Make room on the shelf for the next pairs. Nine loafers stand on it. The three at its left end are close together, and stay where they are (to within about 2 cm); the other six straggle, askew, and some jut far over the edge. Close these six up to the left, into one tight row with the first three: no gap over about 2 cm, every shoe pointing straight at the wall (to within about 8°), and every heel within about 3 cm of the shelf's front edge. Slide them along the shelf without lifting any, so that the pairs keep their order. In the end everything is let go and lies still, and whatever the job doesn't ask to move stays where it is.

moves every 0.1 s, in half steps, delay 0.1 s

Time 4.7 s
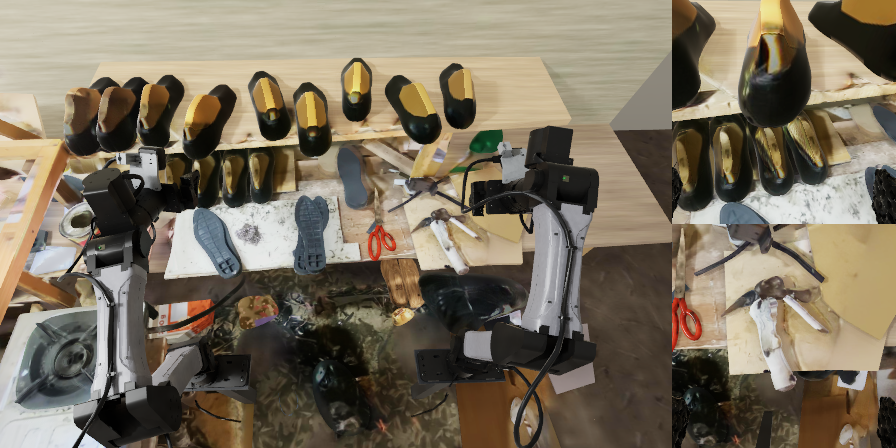C559 R582663363500588548600498504094 L415652377514532594599498486094

L498454543527496500500
L498434508528498503500
L499442498522498503500
L501452496516500502500
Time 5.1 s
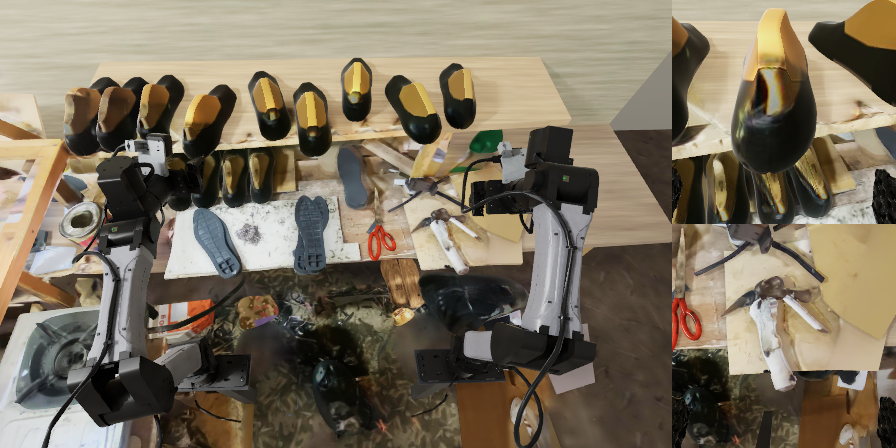C559 R582663363500588548600498504094 L415652385514526595599498485094

L501456494516500502500
L501456494516500502500
L499456494516498502500
L499458494514498501500
L499458494514498501500
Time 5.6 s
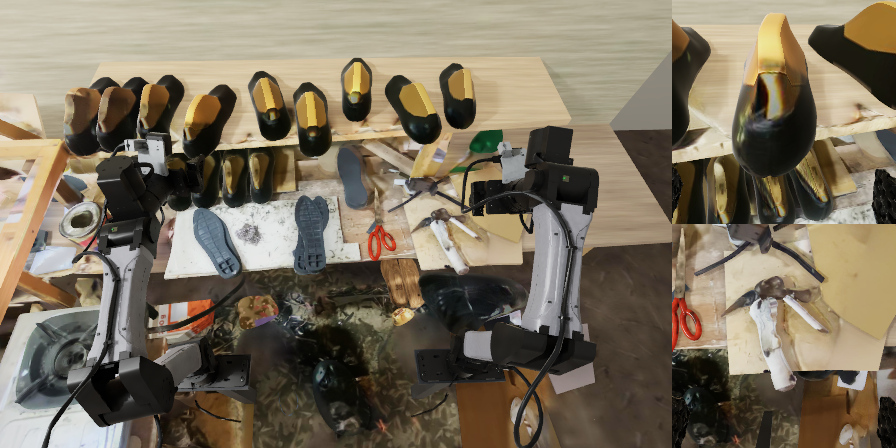C559 R582663363500588548600498504094 L415652386514525596599498485094

L501458494514500501500
L501458494514500501500
L501458494514498501500
L499458494514498501500
L499458494514498501500
L501458494514500501500
L500500500500500500500
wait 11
L502514519502498500500
L503528540506496499500
L508530570510496500500
L509516591515496499500
L508488601520494501500
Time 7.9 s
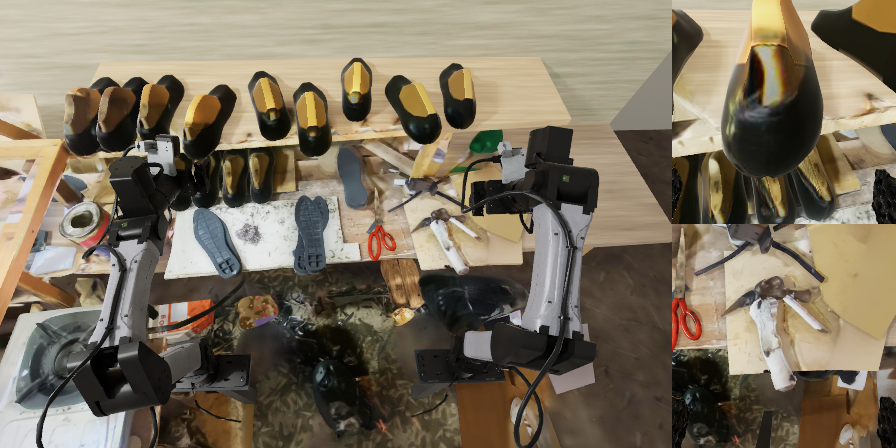C559 R582663363500588548600498504094 L416659392514528595599498486094

L507468598525494500500
L505448580527496500500
L502434560527496500500
L500436535525496500500
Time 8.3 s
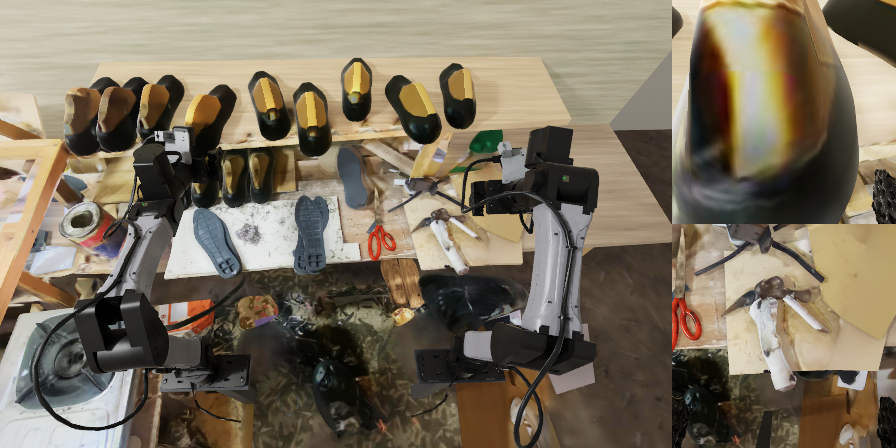C559 R582663363500588548600498504094 L418666404513528595599498487094

L500442527522498501500
L500446527522498503460
L500450527522500503460
L490448531520494503468
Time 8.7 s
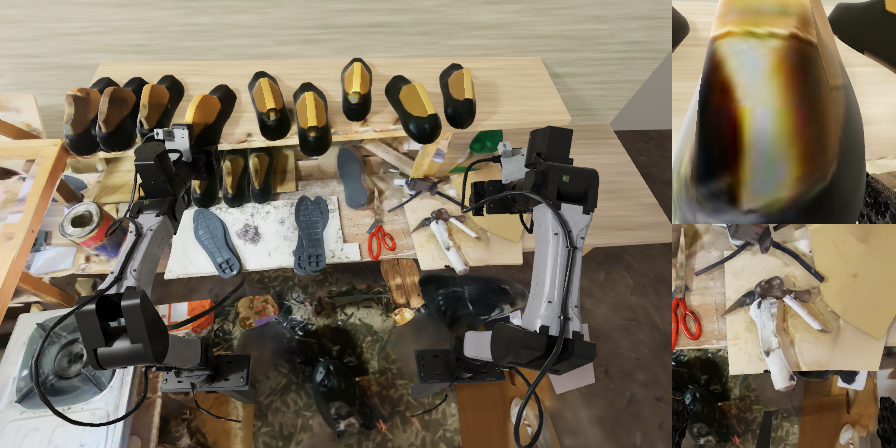C559 R582663363500588548600498504094 L417665406512527596599498489077

L478442538522488503468
L470442556522478503468
L461444573522470501490
L460446572521466499490
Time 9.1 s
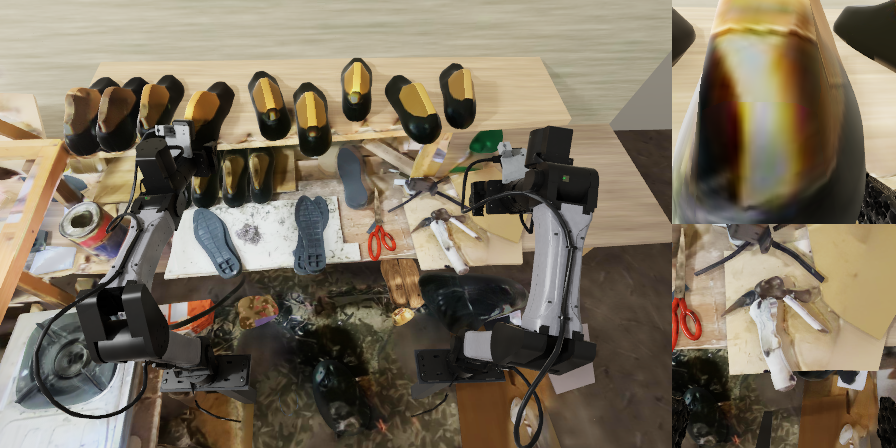C559 R582663363500588548600498504094 L416665409508526596600500492077

L461448565519466498490
L465450551517472496490
L470452540517478496490
L485458519515488498490
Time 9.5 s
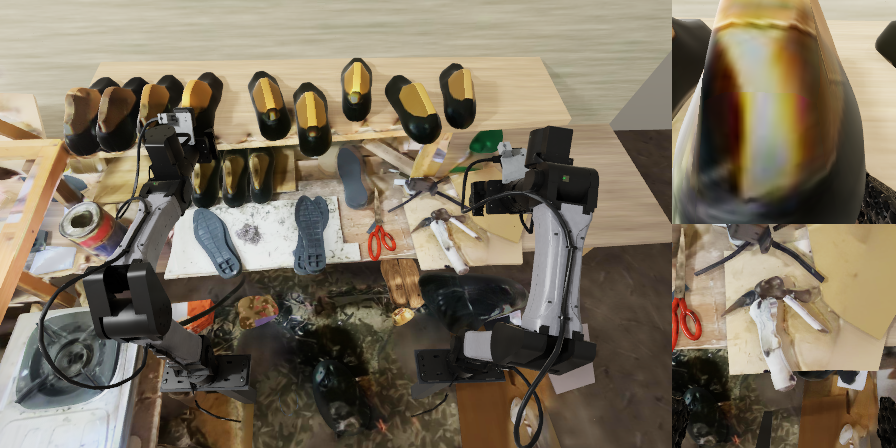C559 R582663363500588548600498504094 L412664418496525597600502504077

L498462508513498497490
L499462506513498497490
L499462506513498497490
L499462506513498497514
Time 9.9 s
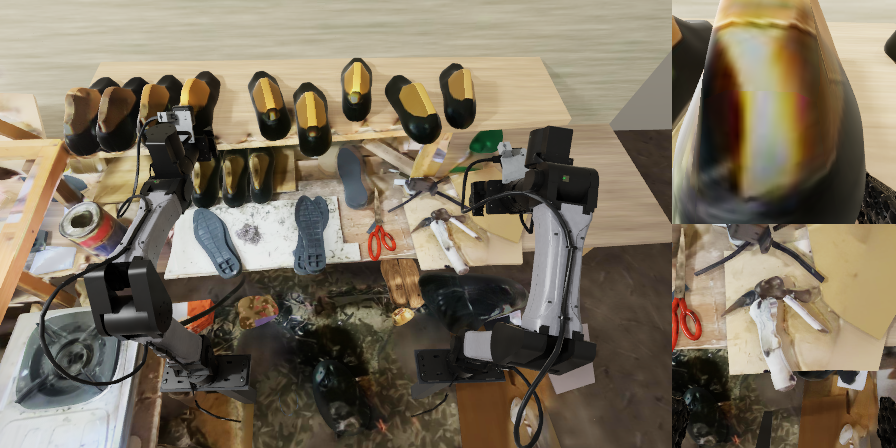C559 R582663363500588548600498504094 L412664418494525597600502506077

L499462506513498497506
L503460488511498497505
L506462468507498498500
L523450432502498499512
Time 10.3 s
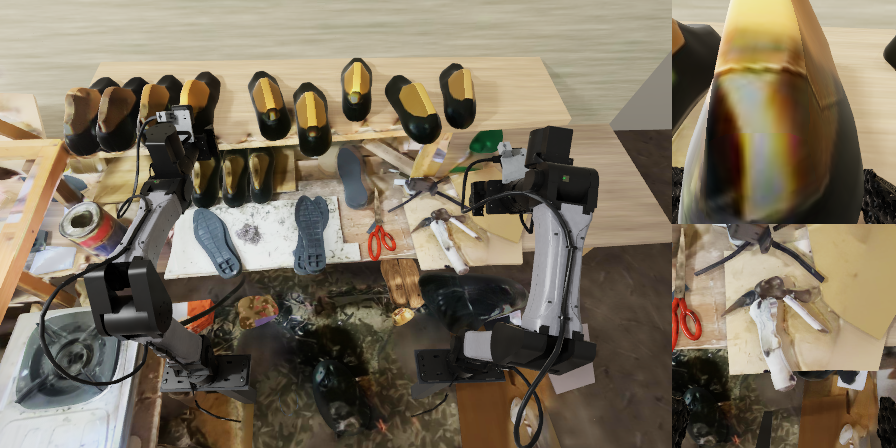C559 R582663363500588548600498504094 L411663418494524597600501506083

L540436397498498500512
L581426382492496498507
L606428388484494498500
L629476419467490498500
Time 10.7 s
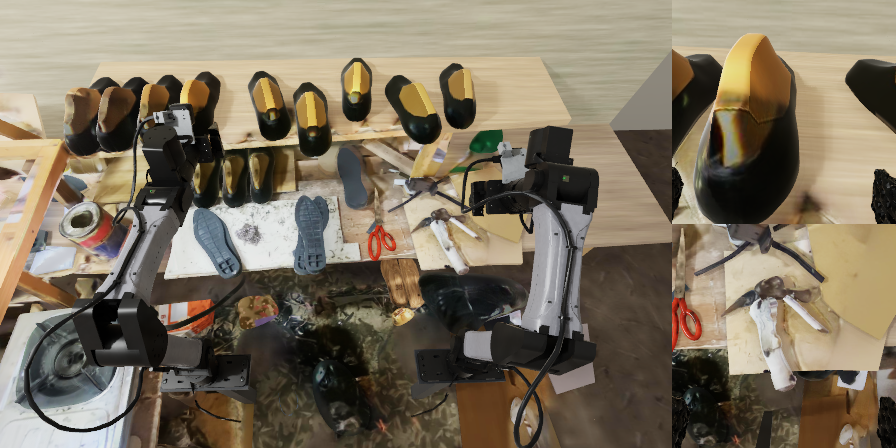C559 R582663363500588548600498504094 L421650406495520598600500505094

L631512444456486502500
L626540463450480504500
L624560481445476507500
L601574517449474508500
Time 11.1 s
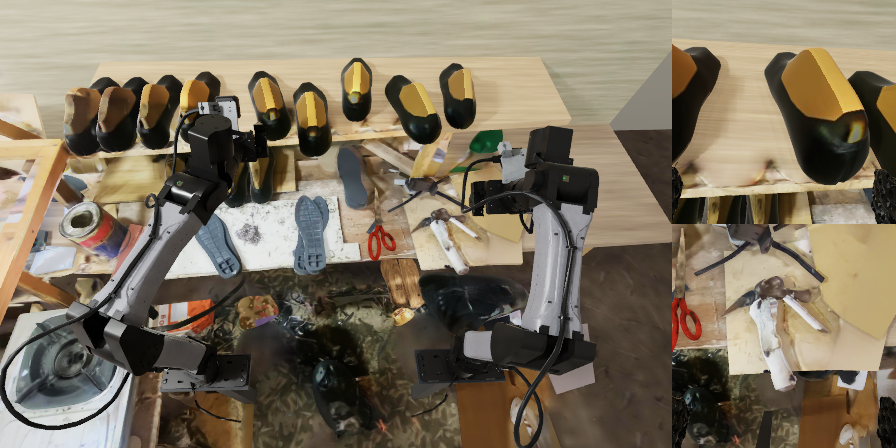C559 R582663363500588548600498504094 L450642398498532595600497503094

L578576544454476509500
L523566555467480508500
L486550556480488507500
L471536518486492507500
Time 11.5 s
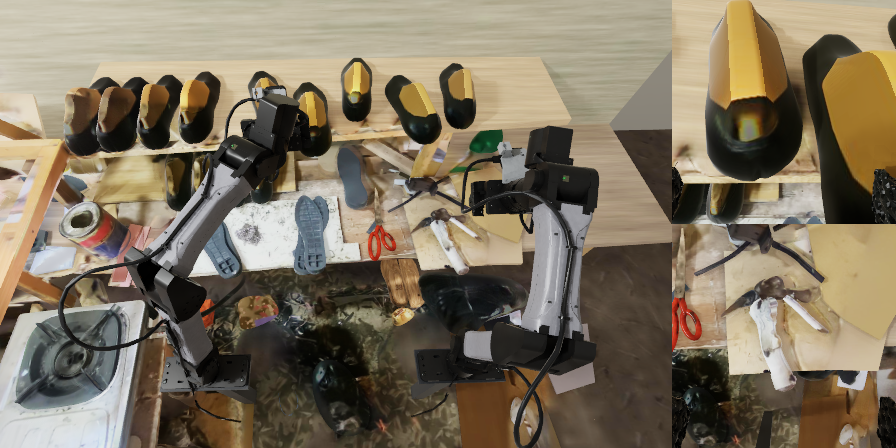C559 R582663363500588548600498504094 L466650407492547588600499509094

L472518497490494506500
L486514488491498504500
L491514487491498504500
L492512490493498504500
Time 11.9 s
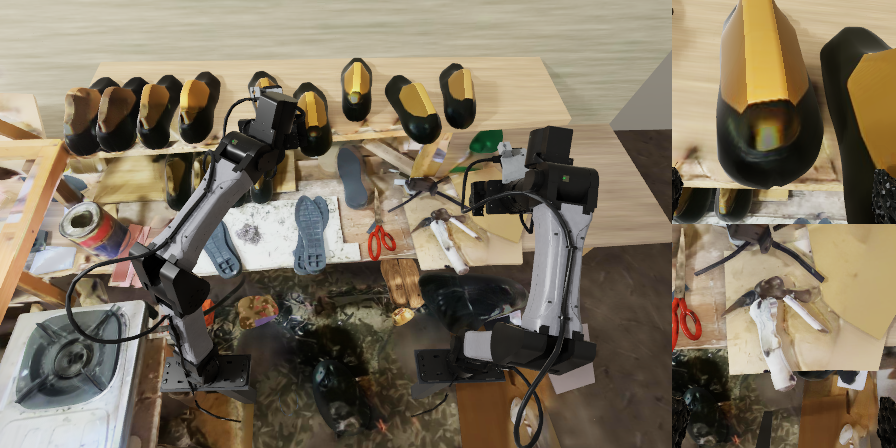C559 R582663363500588548600498504094 L463652409489549586599500512094

L492510490493500504500
L492510492493500504500
L492510492493500504500
L492510492493500504500
L494508490493500504500
L494508490493500504500
L494508490495500505500
L492506492495500505500
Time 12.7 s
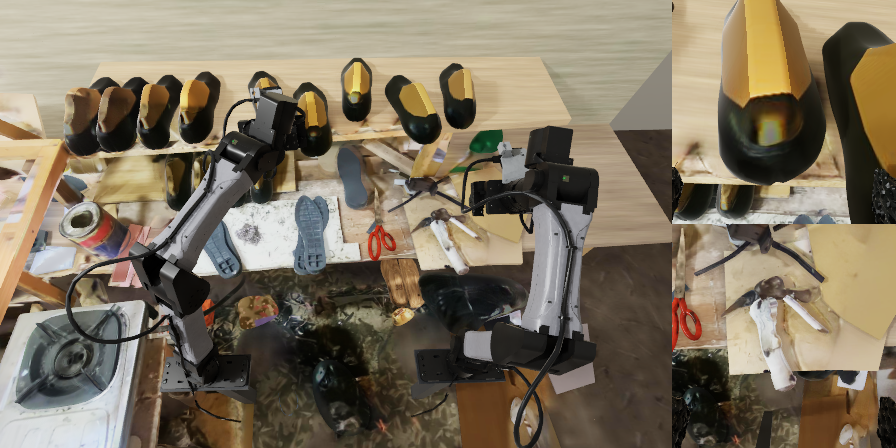C559 R582663363500588548600498504094 L463652408489550586599500513094

L491506494495500505500
L491506494495500505500
L494506492495500505500
L494506492495500505500
L494506492495500505500
L494506492495500505500
L494506492495500505500
L493506494
L493502496
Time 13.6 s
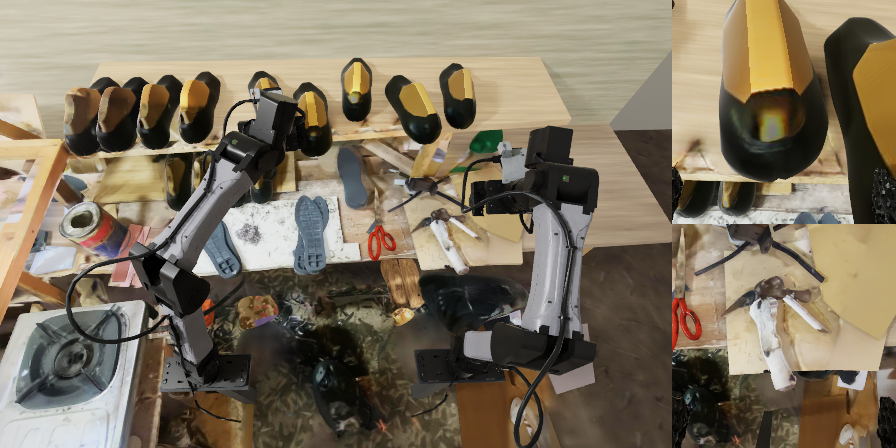C559 R582663363500588548600498504094 L463653408489551585599501513094

L495498497
L499498498
L499496498
L498496500
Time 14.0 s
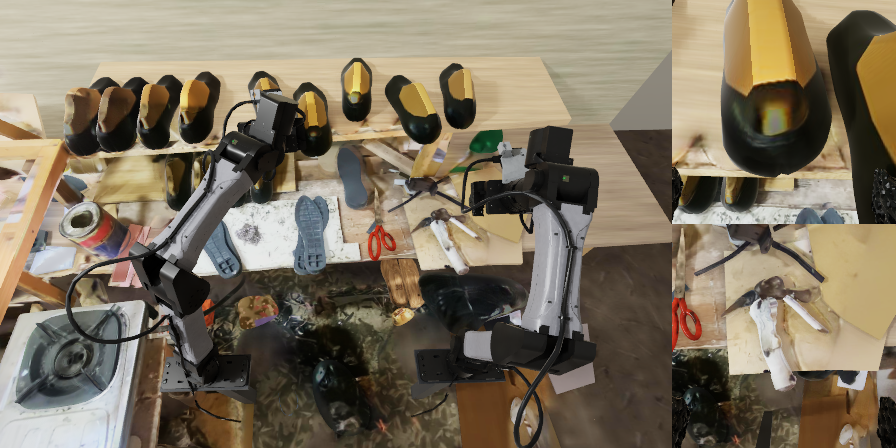C559 R582663363500588548600498504094 L463653407488552585599502513094

L498496500
L498496500
L498496500
L498496500
L498496500
L498496500
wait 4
L497504514500500500496
L493508527
L492520550
L491536572500502500500
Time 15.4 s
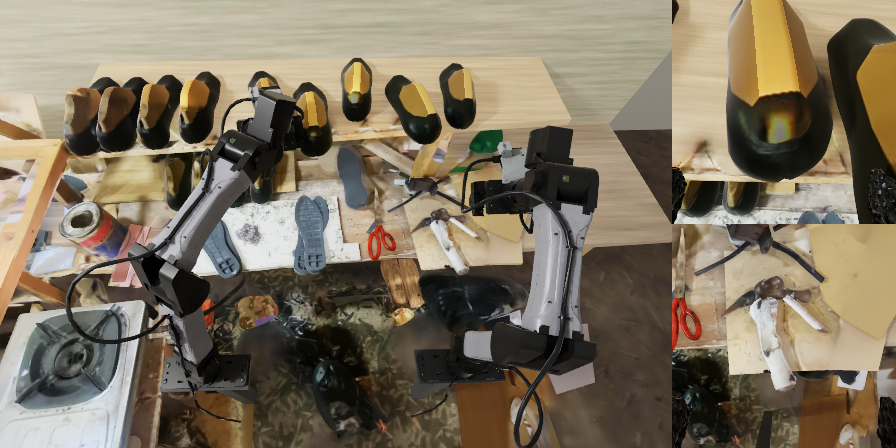C559 R582663363500588548600498504094 L462652408488551585599502513091

L496548583
L501546587
L509528572501506494500
L511514554503506495500
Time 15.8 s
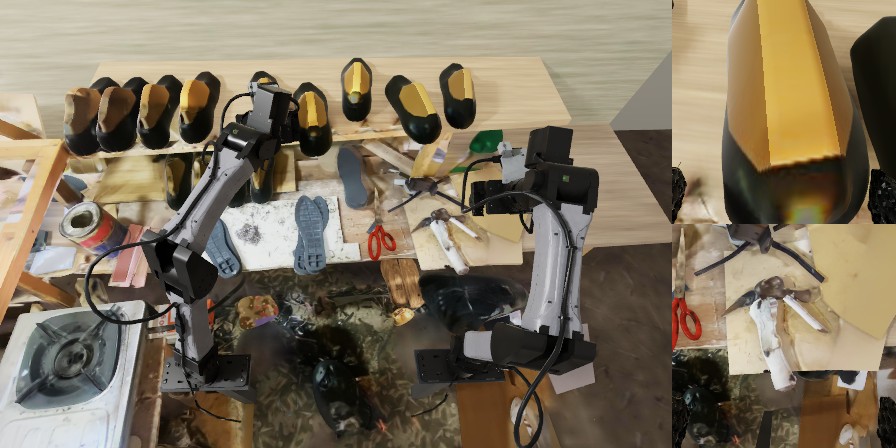C559 R582663363500588548600498504094 L459658419486553584599505514091

L510514535503504495500
L509522523501504496500
L510526519499504498462
L508530516497504497462
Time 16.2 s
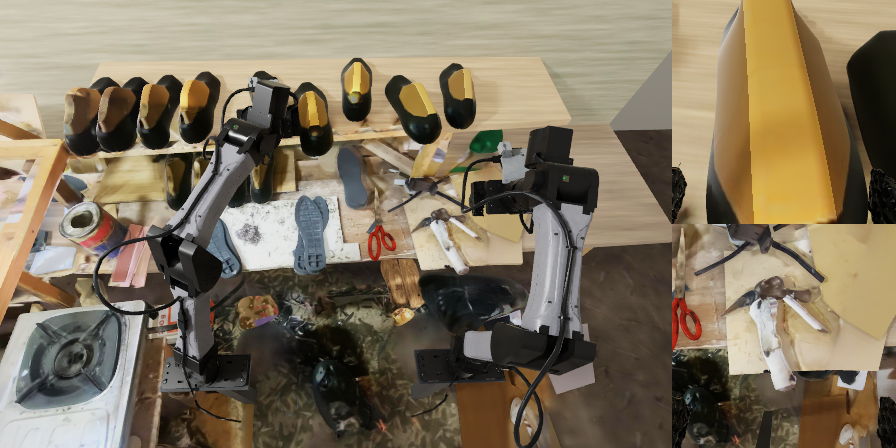C559 R582663363500588548600498504094 L459657422487552585599503513083

L473520510498500500477
L441510506502498500477
L401510500500508500477
L368508494498516500490
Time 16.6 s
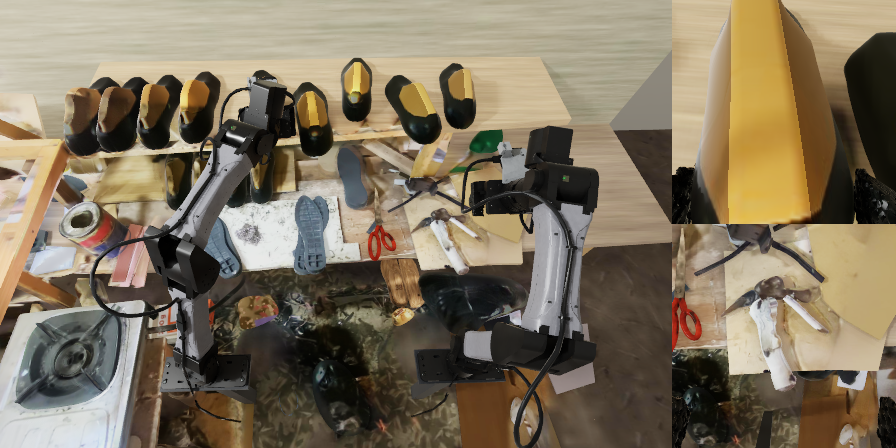C559 R582663363500588548600498504094 L457657422490551586599503510076

L356508491498520501490
L368510492498524500490
L417510494498524500490
L460510494500524500490
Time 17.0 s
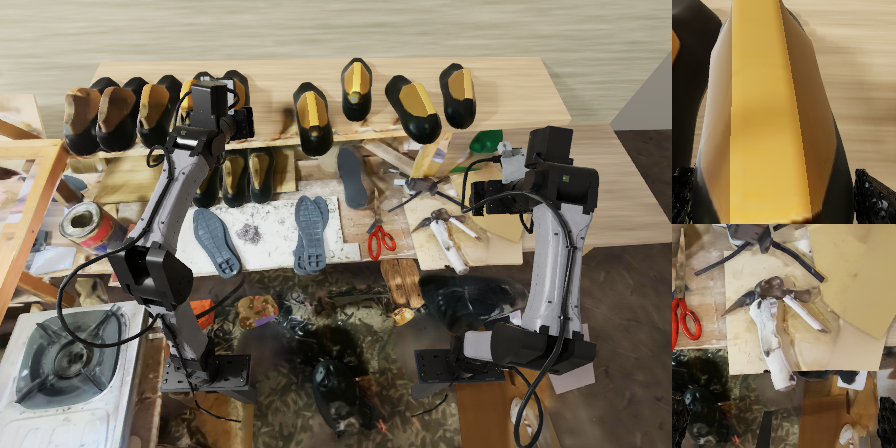C559 R582663363500588548600498504094 L434657421497552586600502503076

L502512500499520498490
L526514504499520496490
L528512505499516496490
L526512504499514498490
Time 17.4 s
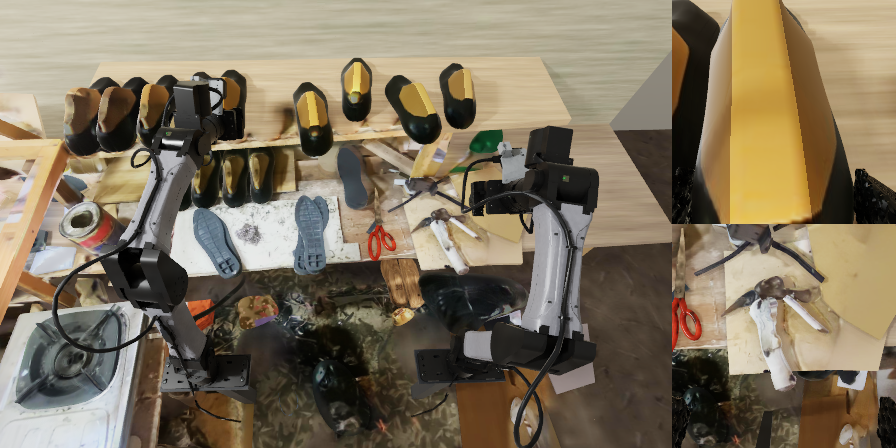C559 R582663363500588548600498504094 L431657421502552586600502497076

L526512504499514498515
L524512504499514498515
L519512482495514497513
L510512459492510498500
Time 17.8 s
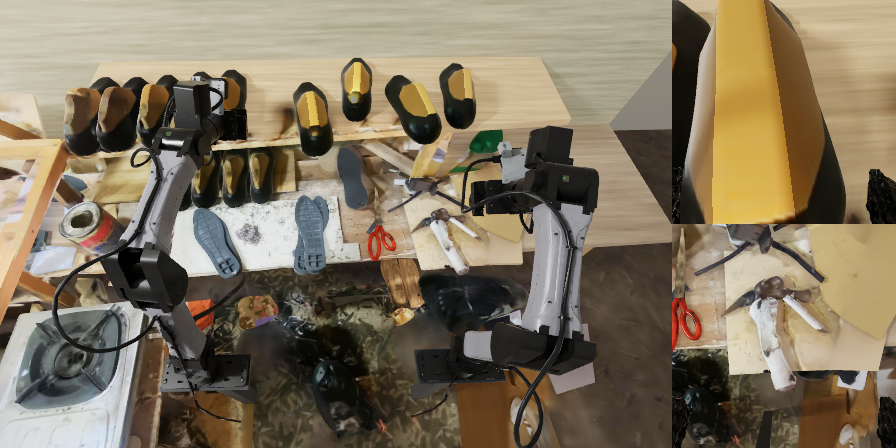C559 R582663363500588548600498504094 L433657421504552585600502494089

L523496423495504497505
L535476391499500496505
L565452380514494495500
L590440384527490492500
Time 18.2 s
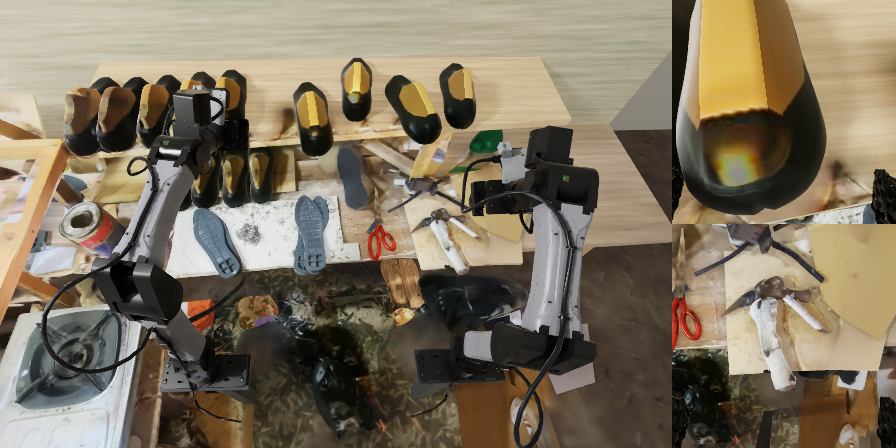C559 R582663363500588548600498504094 L435656411505554584600503492094

L605460400529482491500
L606474421531476491500
L610498445531470493500
L615516458530466495500
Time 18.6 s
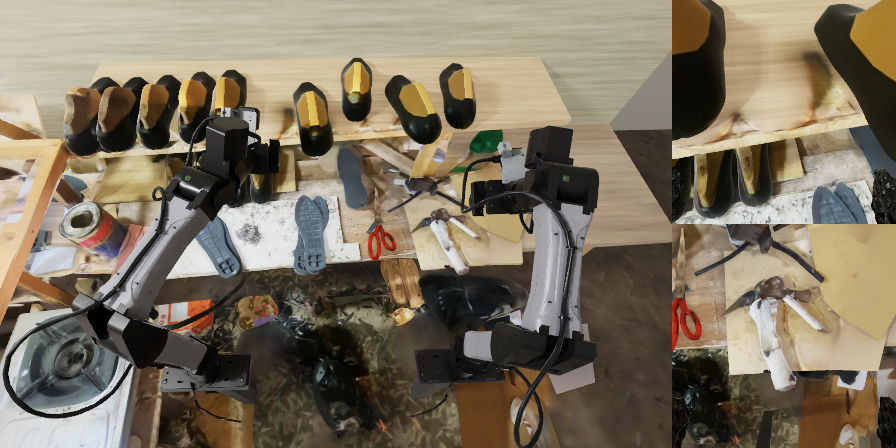C559 R582663363500588548600498504094 L457651393506544589600504491094

L617500467535462492500
L619484478540460487500
L605500516537460491500
L590504545537464493500
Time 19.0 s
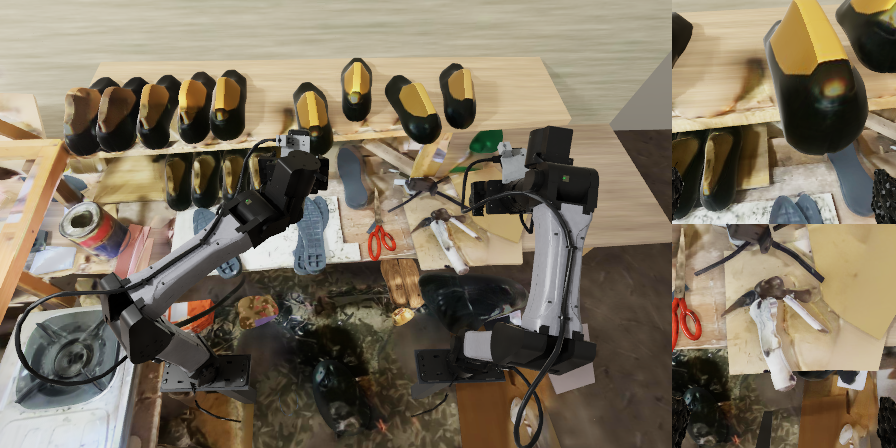C559 R582663363500588548600498504094 L480652385498532595600508500094

L541502566527472490500
L506502569519482488500
L489488543513490489500
L486482525511492490500
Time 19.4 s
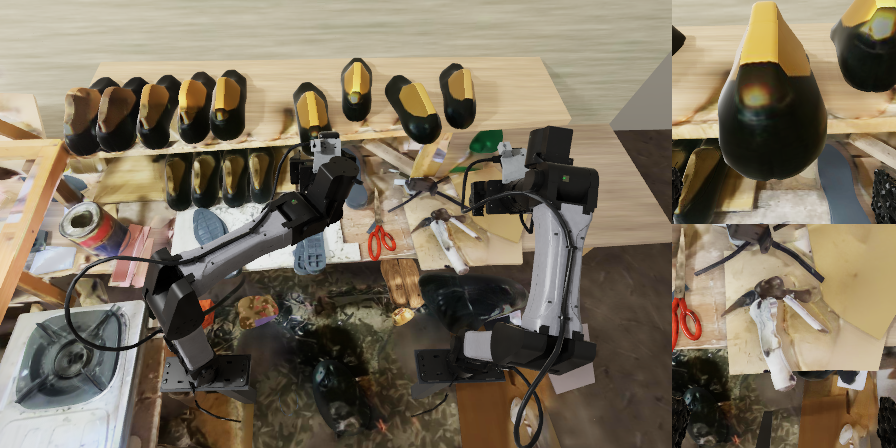C559 R582663363500588548600498504094 L489656393487522597599507511094

L500488510508496494500
L505496505505498495500
L503498505505498495500
L505500505
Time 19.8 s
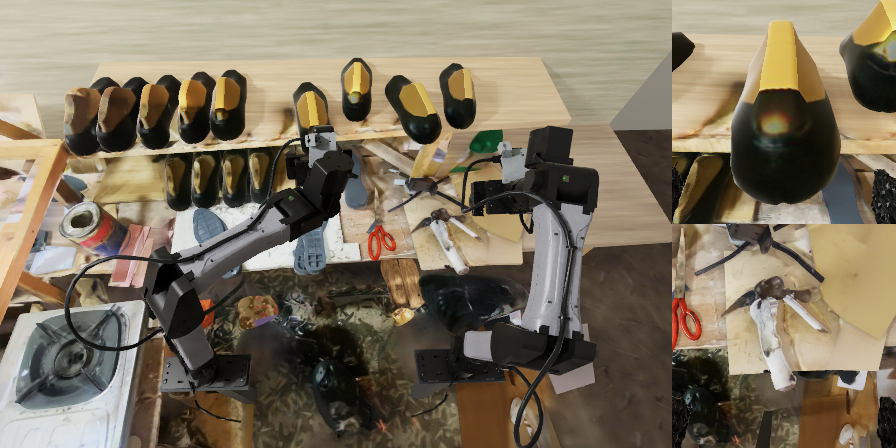C559 R582663363500588548600498504094 L488654395486520597599505513094

L503500505
L503502505
L503504505
L503504505
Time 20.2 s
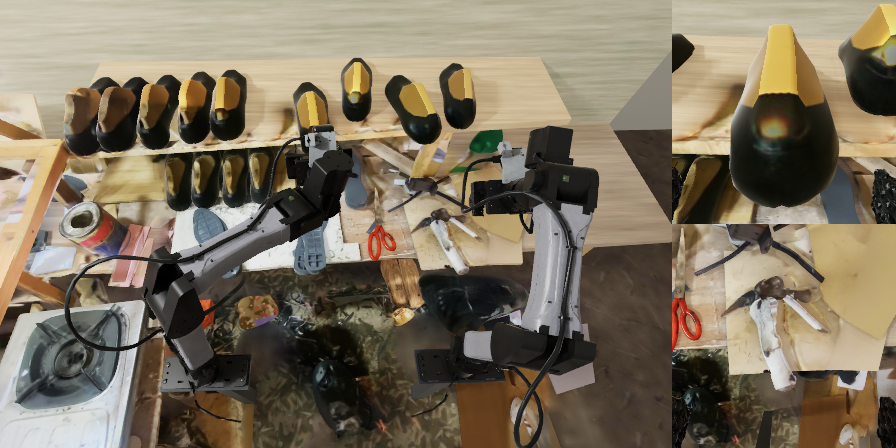C559 R582663363500588548600498504094 L488654395486519597599504513094

L503504505
L503504505
L503504505
L503504505
L503504505
L503506505
L503508503
L501510502
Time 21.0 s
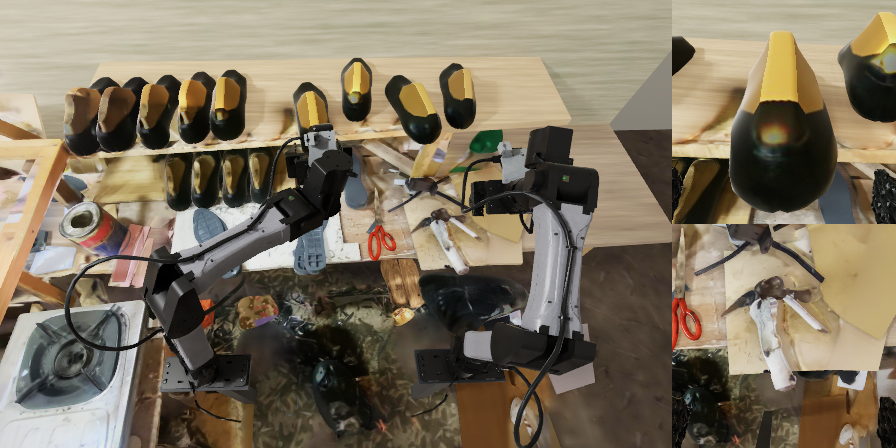C559 R582663363500588548600498504094 L488653395486518597599502514094

L501512502
L503514503
L501514502
L503518523
R500500500499500504500 L501524546
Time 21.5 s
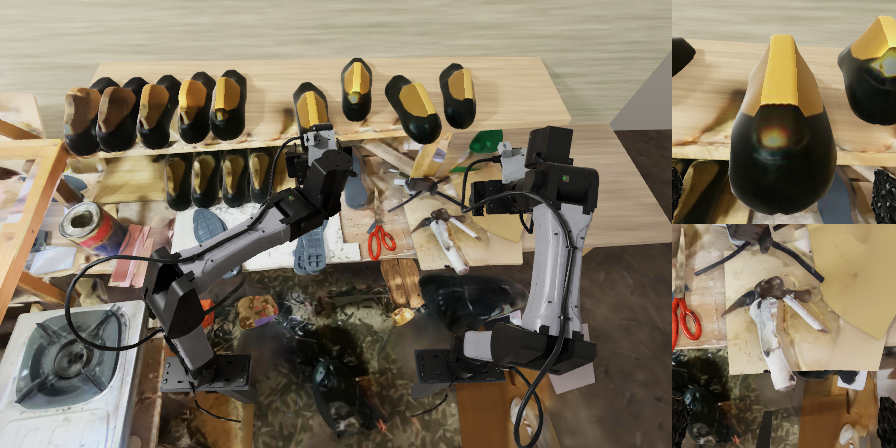C559 R582663363500588548600498504094 L488653395486517597599501514094

L495534577
L493536597498500501500
L498526584
L506516561500508498500
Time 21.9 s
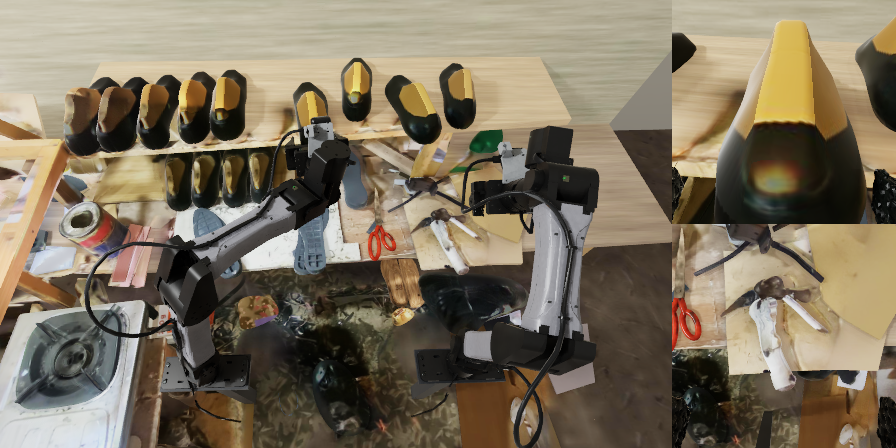C559 R583663363500588548600498503094 L485658407481518597598504518094

L509510531500508498500
L508510516499508498500
L508512510498506500464
L508514510498506500464
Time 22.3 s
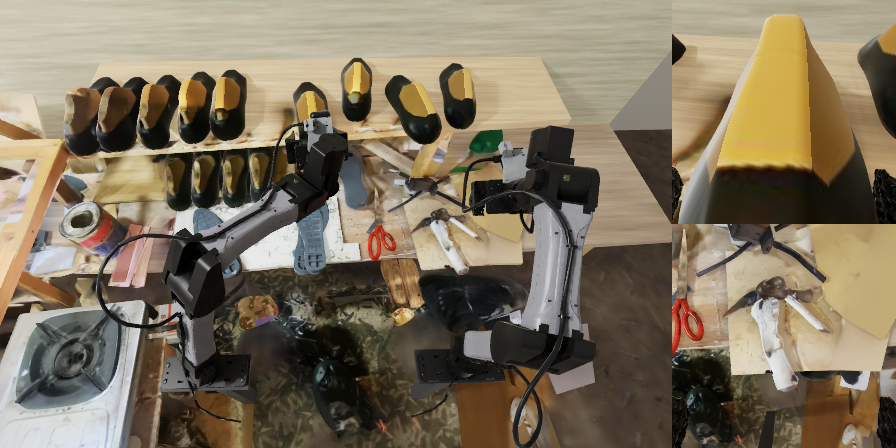C559 R582663363499588548600499503094 L485659411483518597599503517088

L475506510500498500477
L446498511500494500477
L416498523500496500477
L390498530500500500490
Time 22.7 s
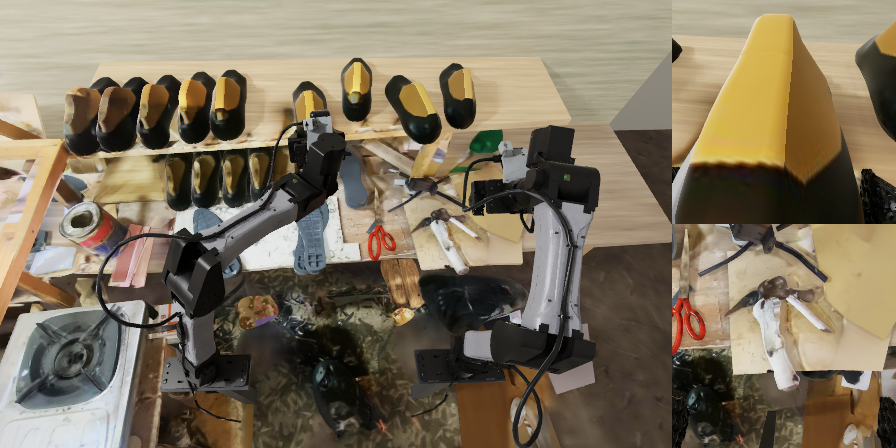C559 R582663363499588548600499504094 L484659412484518597599503516082

L372496534
L372494534498502500490
L383496531498506501490
L397496526498512501490
